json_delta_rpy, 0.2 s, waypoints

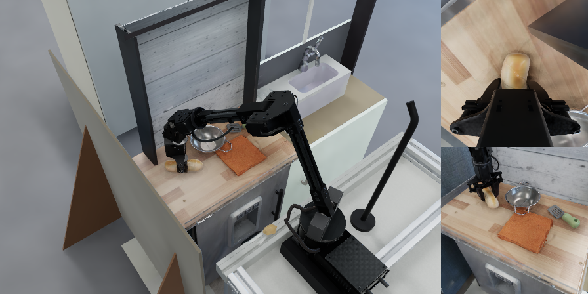R 349 134 20, 1 -1 -100, 85 -52 2, 35. Camera -215 431 829, 52 -39 -76, -60 -80 0

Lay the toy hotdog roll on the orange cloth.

{"arm": {"grip": 0.42}}
